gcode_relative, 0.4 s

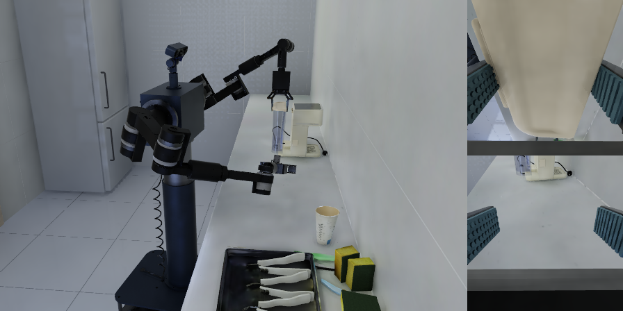R 537 -16 166, 3 94 -35, 100 -3 -1, 84. L 463 452 307, 2 -25 -97, 99 14 -2, 69. Base. Camera 753 -1741 852, -23 91 -34, 97 24 0

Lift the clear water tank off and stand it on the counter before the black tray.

T2 G91 G1 X16.1 Y-19.4 Z-0.7 A-0.1 B0.0 C-0.4 S28.0
M100 (base) -0.2 -0.2 0.1
